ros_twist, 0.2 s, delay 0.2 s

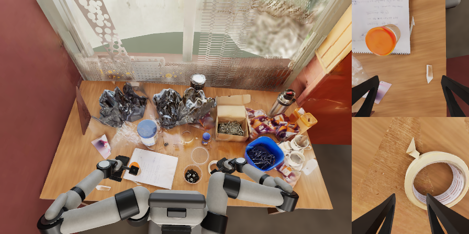R 272 -283 56, -6 9 -99, 83 55 0, 44. L 210 312 217, 1 0 -100, -98 22 -1, 88. Camera -97 -5 1335, 51 2 -86, 3 -100 -1

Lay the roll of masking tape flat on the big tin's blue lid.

right_twist: {linear: {x: 0.000, y: 0.000, z: 0.000}, angular: {x: 0.00, y: 0.00, z: 0.00}}
right_gripper: {position: 0.045}
left_twist: {linear: {x: -0.033, y: 0.033, z: 0.014}, angular: {x: 0.00, y: -0.01, z: 0.00}}
left_gripper: {position: 0.090}
